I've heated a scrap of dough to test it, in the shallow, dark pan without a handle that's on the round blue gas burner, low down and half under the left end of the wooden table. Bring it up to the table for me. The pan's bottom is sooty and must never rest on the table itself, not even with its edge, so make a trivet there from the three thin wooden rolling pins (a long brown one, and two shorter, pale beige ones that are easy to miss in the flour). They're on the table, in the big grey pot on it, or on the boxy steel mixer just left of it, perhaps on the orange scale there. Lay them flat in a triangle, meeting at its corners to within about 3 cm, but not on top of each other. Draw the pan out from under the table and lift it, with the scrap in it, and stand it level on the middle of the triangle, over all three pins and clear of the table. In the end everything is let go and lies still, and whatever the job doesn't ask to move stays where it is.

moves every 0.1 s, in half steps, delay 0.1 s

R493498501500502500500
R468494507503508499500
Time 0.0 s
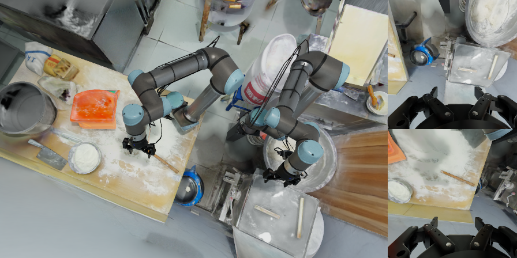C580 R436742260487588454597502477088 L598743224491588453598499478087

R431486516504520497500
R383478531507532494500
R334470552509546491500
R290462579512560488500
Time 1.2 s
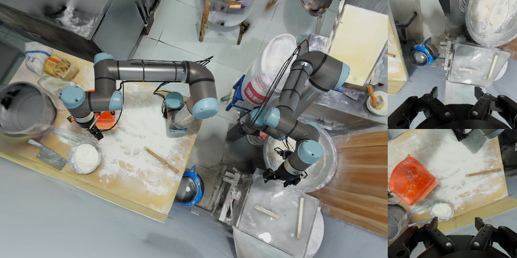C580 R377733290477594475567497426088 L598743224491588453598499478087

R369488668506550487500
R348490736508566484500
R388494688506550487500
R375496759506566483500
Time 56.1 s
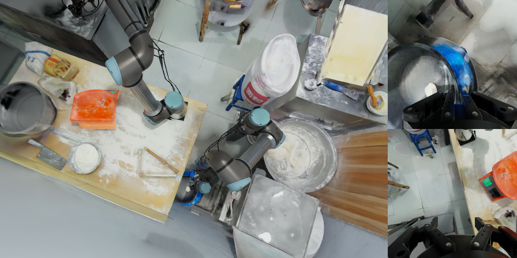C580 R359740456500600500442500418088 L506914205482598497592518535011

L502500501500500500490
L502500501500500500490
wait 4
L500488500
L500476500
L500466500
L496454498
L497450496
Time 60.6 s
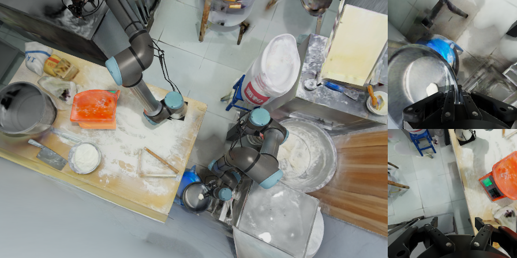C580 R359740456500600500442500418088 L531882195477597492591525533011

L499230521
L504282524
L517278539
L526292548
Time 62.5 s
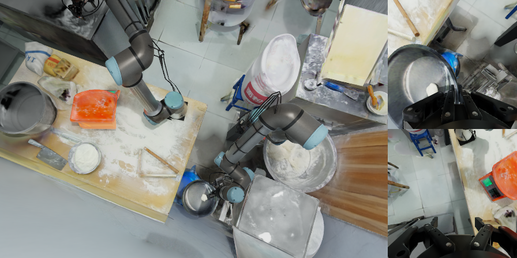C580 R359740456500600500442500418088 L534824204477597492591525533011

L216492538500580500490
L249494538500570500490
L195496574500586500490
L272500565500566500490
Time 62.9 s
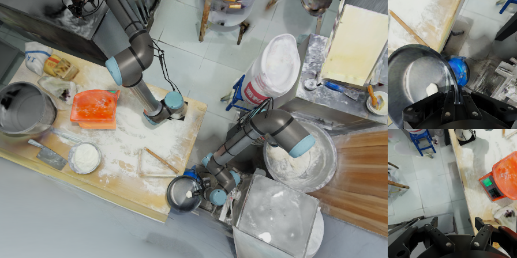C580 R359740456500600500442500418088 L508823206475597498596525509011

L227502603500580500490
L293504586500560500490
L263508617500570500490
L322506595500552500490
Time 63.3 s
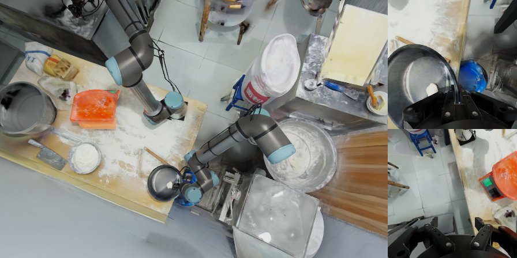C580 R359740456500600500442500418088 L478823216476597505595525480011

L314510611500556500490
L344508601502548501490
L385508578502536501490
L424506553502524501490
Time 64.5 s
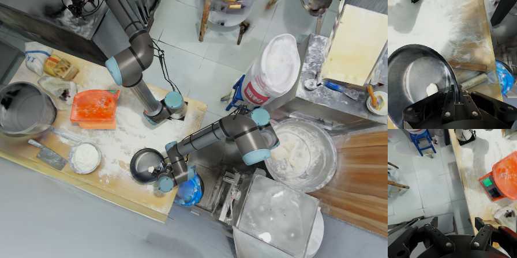C580 R359740456500600500442500418088 L449825233478597512584525452010

hold
L503512499
L502524501
L502532501
L504540502
L502538501
L502536501
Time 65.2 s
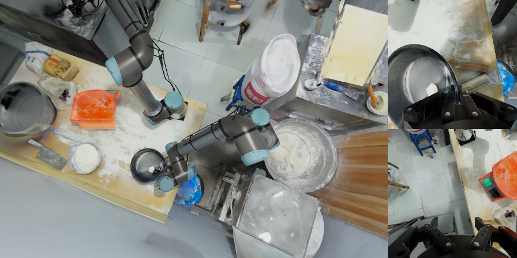C580 R359740456500600500442500418088 L449828233478597512584525452010

L502532501
L502530501
L502522501
L502516501
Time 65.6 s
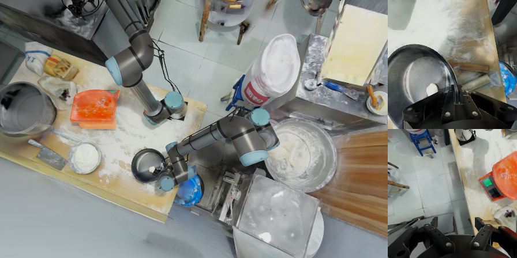C580 R359740456500600500442500418088 L449832233478597512584525452010

L502510501499502502522
L502506501499502502522
L502502501499502502523
L500500500500500500523
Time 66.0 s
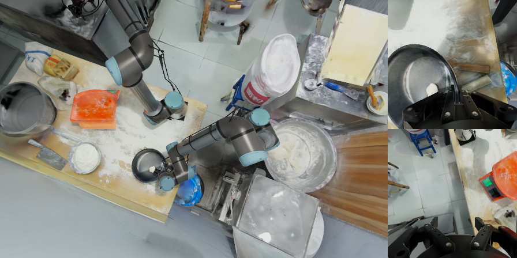C580 R359740456500600500442500418088 L449833233478597512584525452016

L502500501500500500512
hold
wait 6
L501488498500500500510
L504478497500500500510
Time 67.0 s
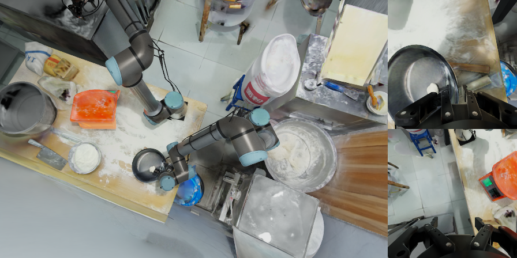C580 R359740456500600500442500418088 L450833234478597512584526452033

L506468496500500500510
L507462494500500500510
L508458493
L509458491
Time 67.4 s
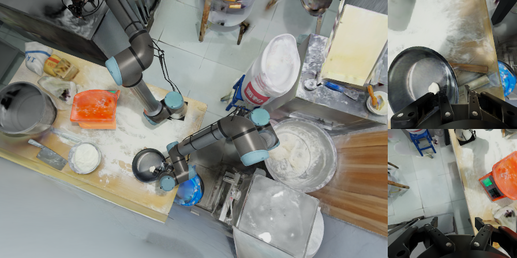C580 R359740456500600500442500418088 L450830234478597512584525452043

L509456491
L511456492
L511456492
L511456492
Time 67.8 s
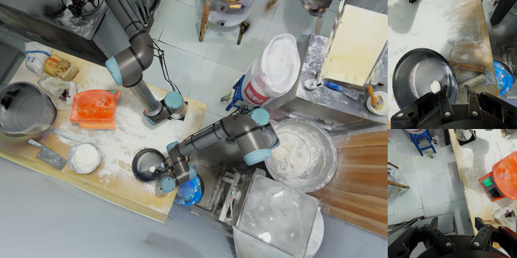C580 R359740456500600500442500418088 L451825233478597512584525452043

L510456494
L510456494
L508456493
L509456491
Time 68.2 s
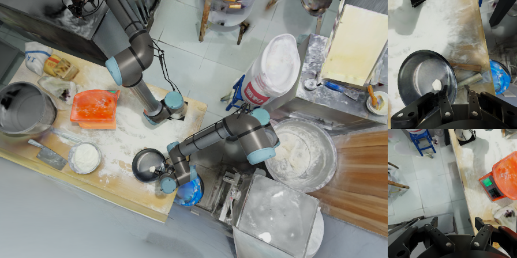C580 R359740456500600500442500418088 L453820232478597512584525452043

L508466493
L505476494
L502486496
L502492496
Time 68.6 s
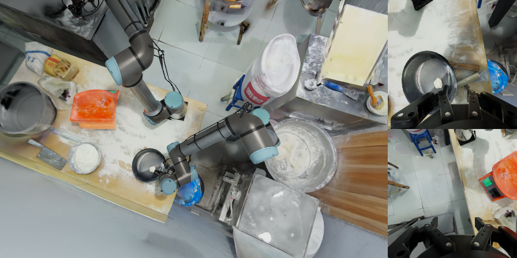C580 R359740456500600500442500418088 L454816232478597512584525452043

L499496497
hold
hold
hold
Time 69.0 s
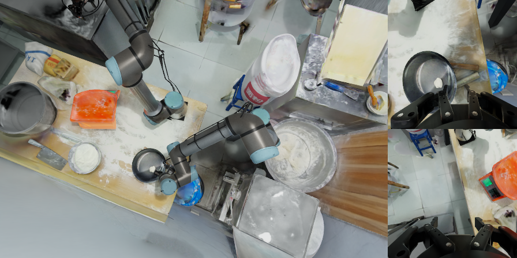C580 R359740456500600500442500418088 L454815232478597512584525452043

hold
hold
hold
hold
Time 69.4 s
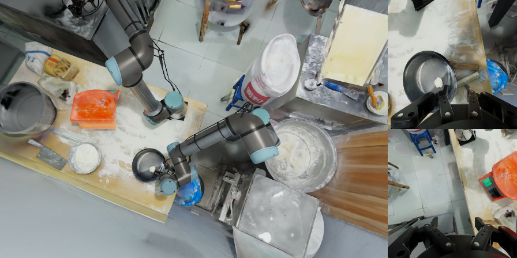C580 R359740456500600500442500418088 L454815231478597512584526452043

hold
hold
hold
hold
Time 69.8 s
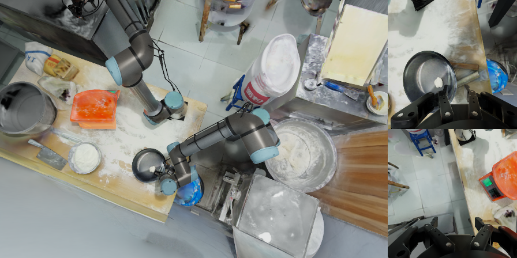C580 R359740456500600500442500418088 L454815231478597512584526452043

hold
hold
hold
hold
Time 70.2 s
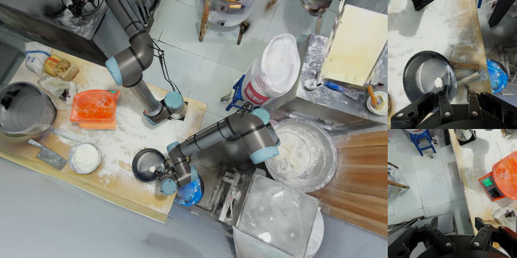C580 R359740456500600500442500418088 L454815231478597512584526452043

done
